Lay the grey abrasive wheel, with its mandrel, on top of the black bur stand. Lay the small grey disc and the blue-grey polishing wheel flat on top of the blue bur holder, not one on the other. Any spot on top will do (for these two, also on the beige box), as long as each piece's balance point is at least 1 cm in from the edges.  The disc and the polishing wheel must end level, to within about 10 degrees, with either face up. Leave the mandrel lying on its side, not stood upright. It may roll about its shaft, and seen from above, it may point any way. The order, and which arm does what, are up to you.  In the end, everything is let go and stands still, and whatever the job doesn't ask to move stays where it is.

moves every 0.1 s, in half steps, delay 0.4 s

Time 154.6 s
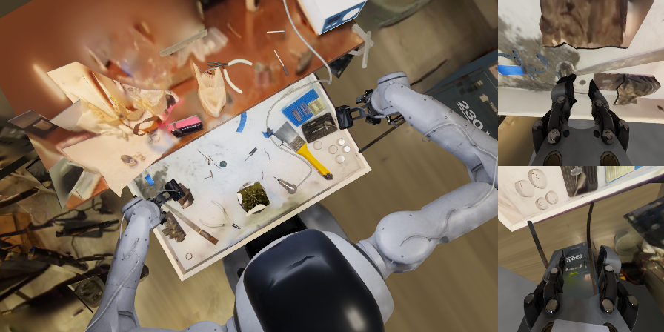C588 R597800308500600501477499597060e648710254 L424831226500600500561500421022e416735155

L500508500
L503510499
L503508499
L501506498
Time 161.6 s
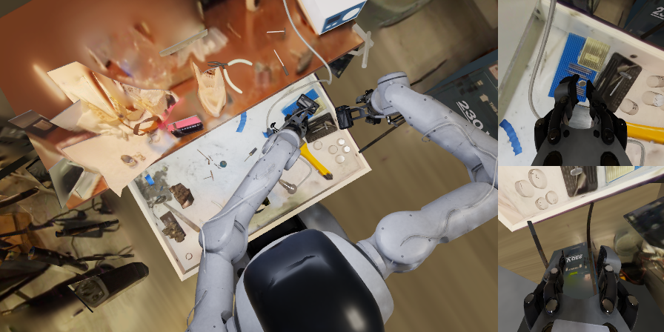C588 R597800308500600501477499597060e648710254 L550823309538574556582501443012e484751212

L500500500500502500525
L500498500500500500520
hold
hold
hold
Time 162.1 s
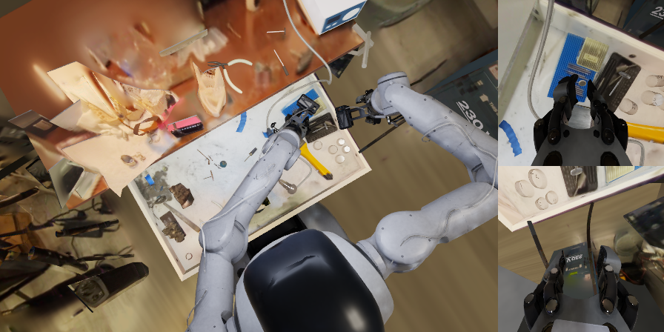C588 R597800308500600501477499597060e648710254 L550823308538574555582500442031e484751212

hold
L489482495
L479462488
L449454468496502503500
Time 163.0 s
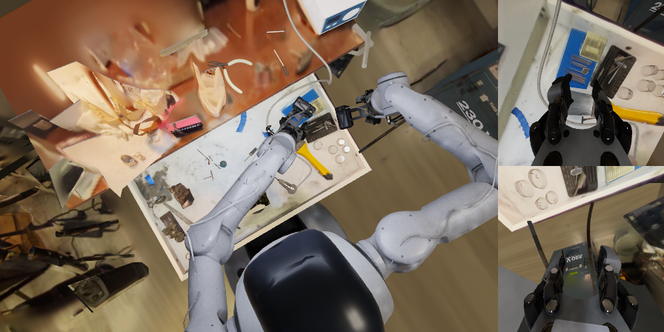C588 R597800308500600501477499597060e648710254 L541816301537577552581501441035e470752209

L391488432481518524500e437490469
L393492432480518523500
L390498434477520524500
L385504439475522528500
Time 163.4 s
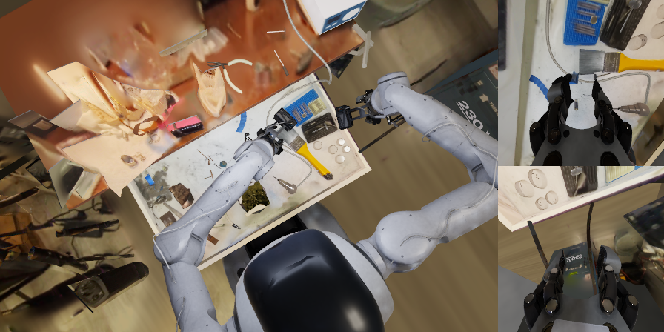C588 R597800308500600501477499597060e648710254 L519812286528590533570504429035e452749205

L390520452478520527500
L400532464481518524500
L427540482484514519500e488468516
L452540498488510516500e505468531
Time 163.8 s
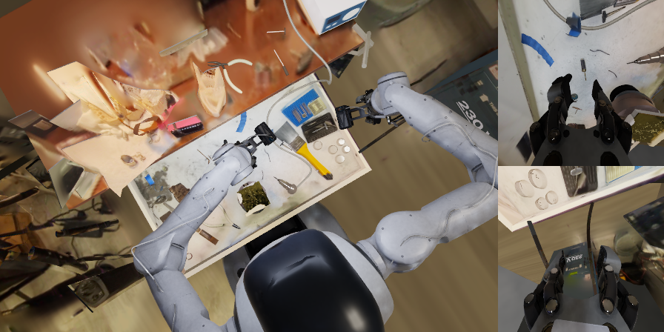C588 R597800308500600501477499597060e648710254 L497812272515598513557503418035e441745201

L475522505495506511500
L494508504
hold
hold
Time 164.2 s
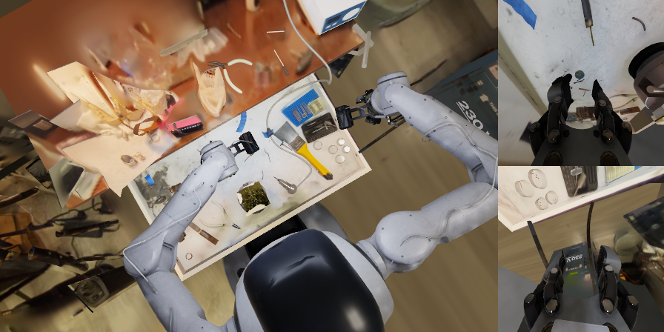C588 R597800308500600501477499597060e648710254 L482820268501600501547500412035e438740202

hold
hold
L497522496
L492544494
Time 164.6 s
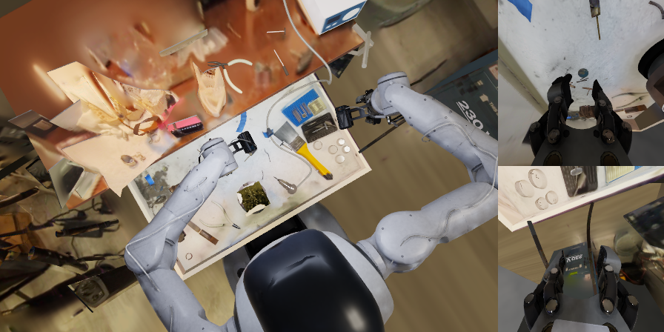C588 R597800308500600501477499597060e648710254 L481821268500600500547500412035e439739204

L492554489
L497550492
L501534494e508500506
L500522496e503494508
L497508501
hold
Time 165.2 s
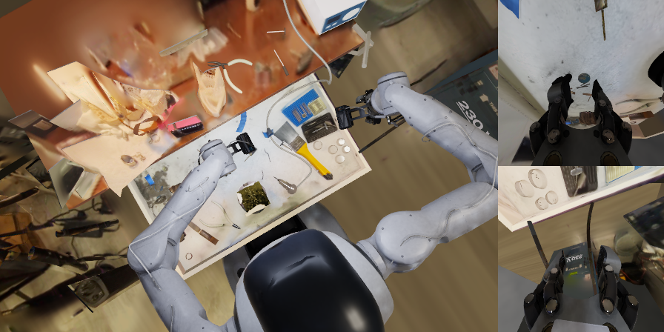C588 R597800308500600501477499597060e648710254 L479829268500600501547501412035e440741204

hold
hold
hold
hold
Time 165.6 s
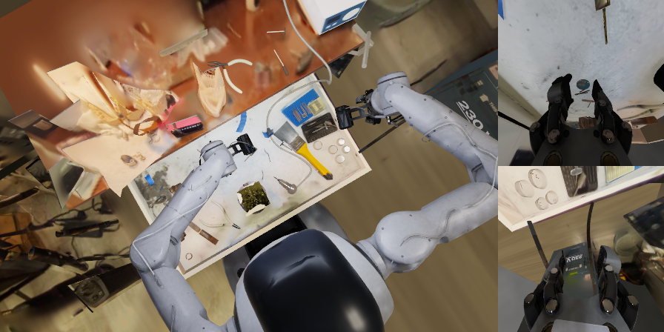C588 R597800308500600501477499597060e648710254 L480832267500600501546500411035e441741205

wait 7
L499502497498500499464
L499502497498500499464
L501502498500500500477
L501502498500500500477
L501502498500500500477
hold
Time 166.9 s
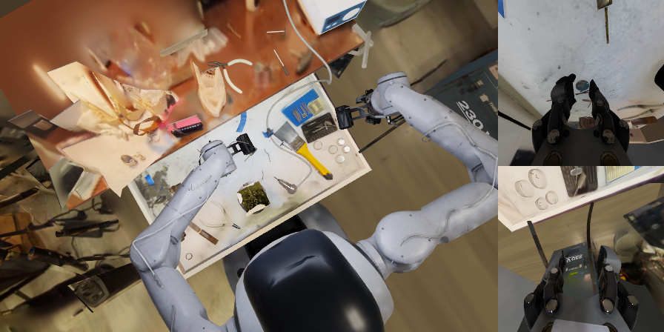C588 R597800308500600501477499597060e648710254 L479832267500600500547500412023e441741205

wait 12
L504480500
L506460501
L514422507
L522394511
L555406520504498496490
L582430527508496493490e521462539
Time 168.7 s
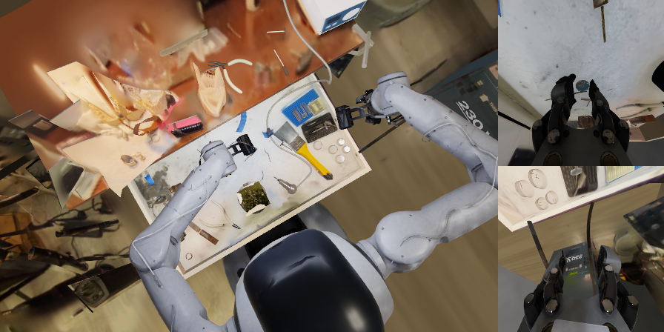C588 R597800308500600501477499597060e648710254 L480829266500600499547499412023e440739205

L597462543515490483490e522478531
L586480560525484477490
L586492569528476471490
L597496575528474467490
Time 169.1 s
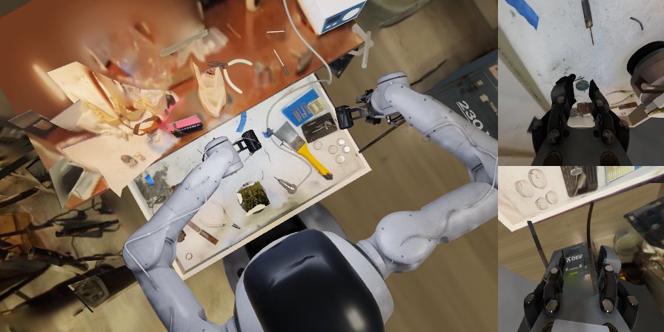C588 R597800308500600501477499597060e648710254 L490813269503600501550499413023e440735208

L602498577527476469490
L598500577526478470490
L598500577528476467490
L594502576528472465490e568558489
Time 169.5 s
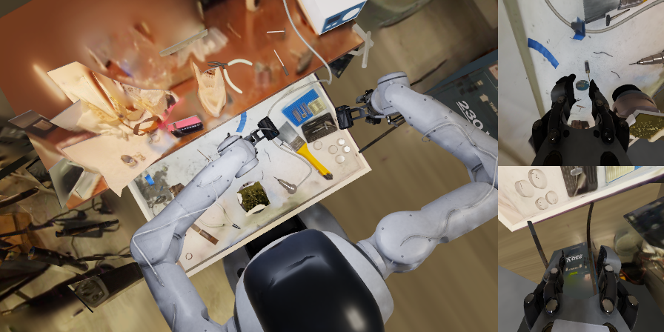C588 R597800308500600501477499597060e648710254 L509810283520595522563505422023e445737211

L587508568523478471490e580552492
L585512562516482477490
L561528548508490488490
L543546530
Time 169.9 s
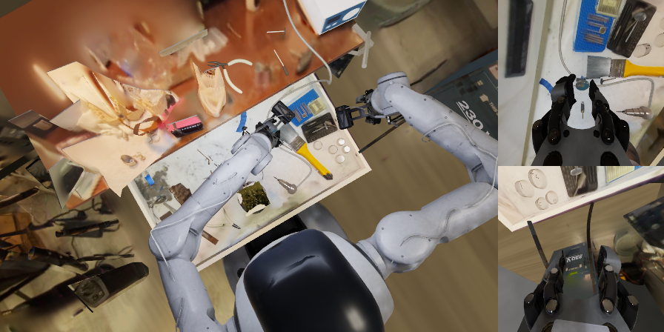C588 R597800308500600501477499597060e648710254 L528810300534582547577504436023e457744212

L517548515
L504542504
L499530502
L500524500
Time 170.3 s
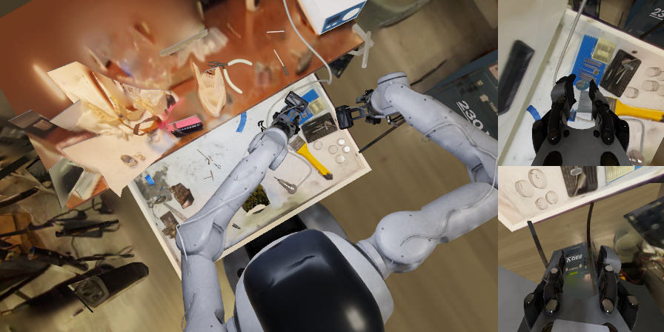C588 R597800308500600501477499597060e648710254 L541816310538574555582501442023e471749212

L503510499
hold
hold
hold
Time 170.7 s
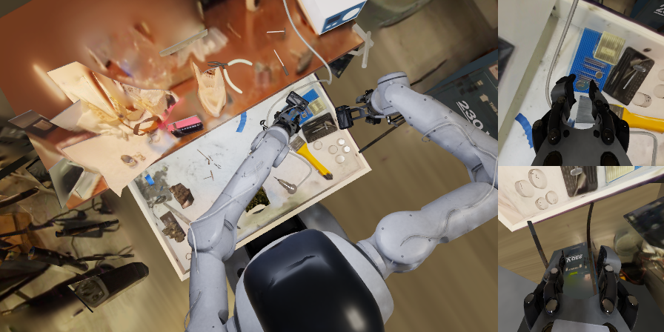C588 R597800308500600501477499597060e648710254 L542822310538574555582501442023e477749213

L502498501501500498514
L502498501501500498514
L500498500500500500511
hold
hold
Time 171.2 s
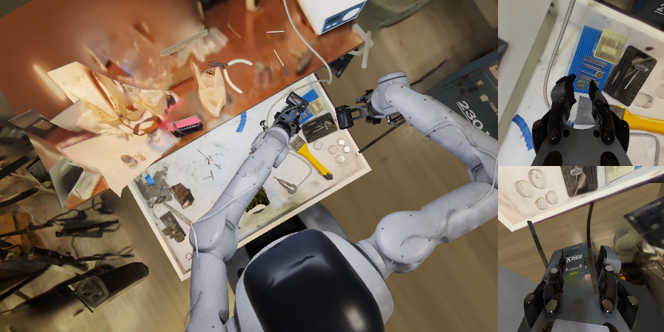C588 R597800308500600501477499597060e648710254 L542823310538574555582501442024e478750213

hold
hold
L494478495
L489454490
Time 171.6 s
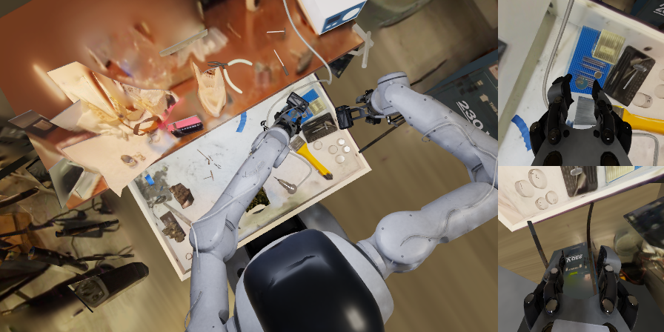C588 R597800308500600501477499597060e648710254 L542823310538574555582501442035e476750212

L470436470501500498509
L453428450501500498509
L453448450501500498512
L466466461501502498507
L482486478
L493496492
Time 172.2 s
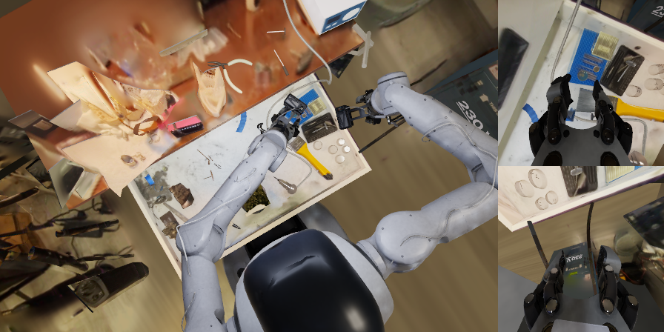C588 R597800308500600501477499597060e648710254 L536812304538575555582500443042e466751210

hold
hold
hold
hold
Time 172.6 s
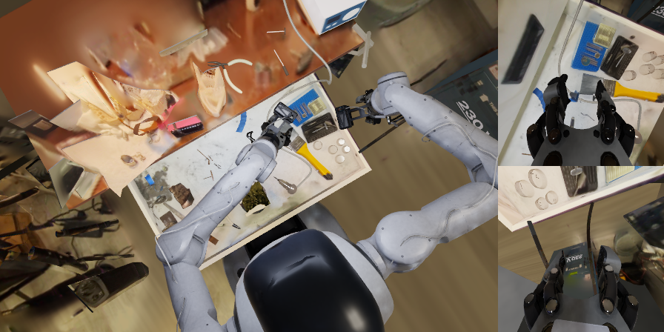C588 R597800308500600501477499597060e648710254 L531808299539574555582500442048e456751205

hold
hold
hold
hold
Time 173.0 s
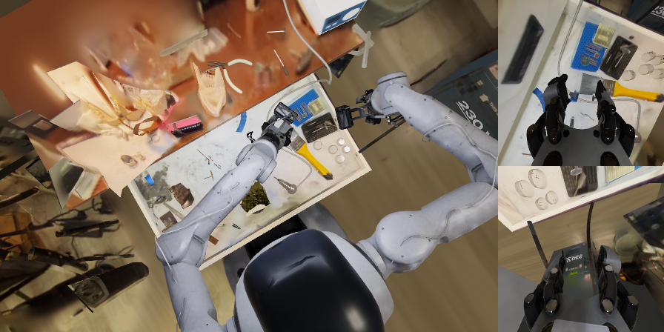C588 R597800308500600501477499597060e648710254 L531808299539574555582500442048e455751205

hold
hold
hold
hold
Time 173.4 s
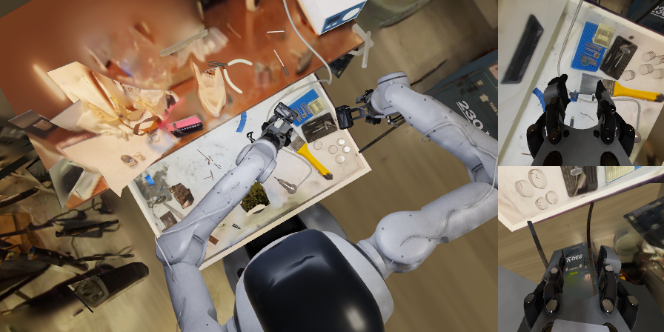C588 R597800308500600501477499597060e648710254 L531808299539574555582500442048e455751205

hold
hold
hold
hold
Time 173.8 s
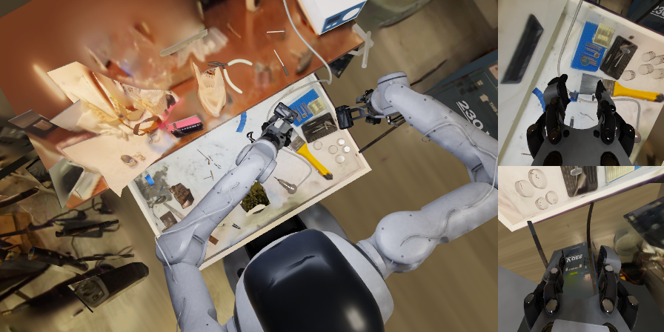C588 R597800308500600501477499597060e648710254 L531808299539574555582500442048e455751205

done
